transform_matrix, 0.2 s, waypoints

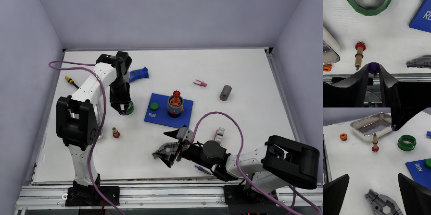R 161 37 142, 42 91 -1, 91 -42 1, 85. L 321 198 119, -1 -2 -100, 4 -100 2, 19. Camera -155 47 969, 50 -1 -87, -1 -100 1
right matrix: -0.005 0.906 0.423 0.161 0.008 -0.423 0.906 0.037 1.000 0.008 -0.006 0.142; gripper: 0.085
left matrix: 0.999 0.041 -0.012 0.321 0.041 -0.999 -0.018 0.198 -0.012 0.018 -1.000 0.119; gripper: 0.019

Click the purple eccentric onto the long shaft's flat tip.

right matrix: -0.003 0.907 0.422 0.161 0.008 -0.422 0.907 0.037 1.000 0.006 -0.006 0.142; gripper: 0.086
left matrix: 0.968 -0.245 -0.050 0.300 -0.242 -0.969 0.052 0.208 -0.061 -0.038 -0.997 0.114; gripper: 0.000
